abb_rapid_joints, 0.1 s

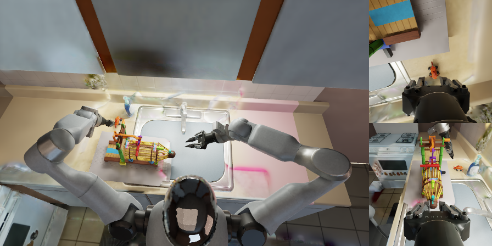R joints -114 -46 75 114 89 -11 -34, 386 22 237, 3 77 -63, 100 -3 1, 24. L joints 96 51 -12 -93 57 -16 -16, 549 487 129, 47 -4 -88, 23 97 8, 40. Camera -95 11 1228, 52 3 -85, 6 -100 1
T_ROB_R: MoveAbsJ [-113.8,-45.7,74.8,114.3,89.3,-10.9,-34.0], vmax, fine, tool0;
T_ROB_R: g_MoveTo 23.6;
T_ROB_L: MoveAbsJ [96.2,50.7,-12.1,-92.7,57.0,-15.9,-16.4], vmax, fine, tool0;
T_ROB_L: g_MoveTo 40.2;

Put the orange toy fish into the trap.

T_ROB_L: MoveAbsJ [101.0,49.5,-14.9,-89.4,52.3,-16.3,-14.9], vmax, fine, tool0;
T_ROB_L: g_MoveTo 39.3;
